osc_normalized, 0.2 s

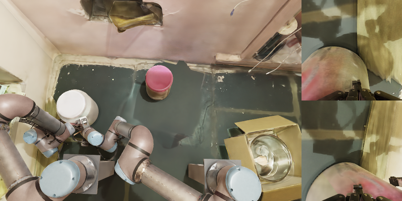R 269 493 156, 33 56 -76, 4 79 61, 1. L 307 634 152, 47 -16 -87, 21 98 -7, 2. Camera 77 1 1629, 26 1 -97, 3 -100 0

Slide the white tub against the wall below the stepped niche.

[0.029, -0.007, 0.013, -0.005, 0.003, -0.015, 0.96, 0.031, -0.011, 0.017, -0.003, -0.001, -0.008, 0.96]
